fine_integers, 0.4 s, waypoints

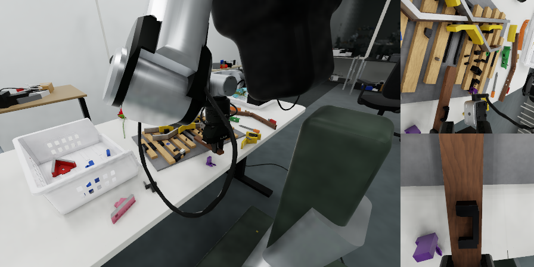R 88 32 48, -6 1 -100, -16 -99 0, 24. L 225 115 179, 15 -69 -70, 17 -68 71, 21. Camera -295 509 447, 62 -62 -48, -70 -71 0
8840,3237,4765,-31207,2433,1020,2363,22459,11503,17913,23376,2795,879,2094

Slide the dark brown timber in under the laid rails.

8763,3240,4022,-31198,2474,1071,1152,22223,11904,17876,23415,2785,894,2202
